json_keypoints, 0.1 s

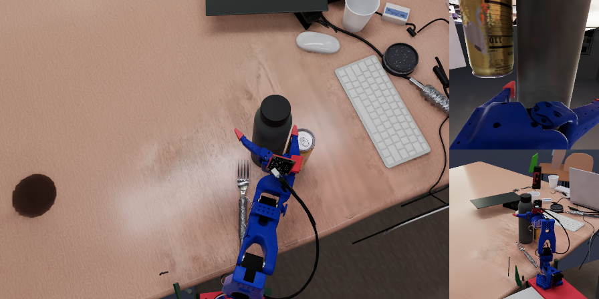R 329 -96 173, 96 -29 -2, 29 96 -1, 95. Camera 1 2 976, 34 2 -94, 1 -100 -2
{"arm": {"points": [214.4, -61.5, 175.7, 313.0, -150.9, 173.9, 345.8, -40.6, 172.6]}}

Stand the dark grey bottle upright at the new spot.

{"arm": {"points": [218.0, -63.9, 168.5, 322.1, -134.5, 168.6, 343.8, -61.9, 167.7]}}
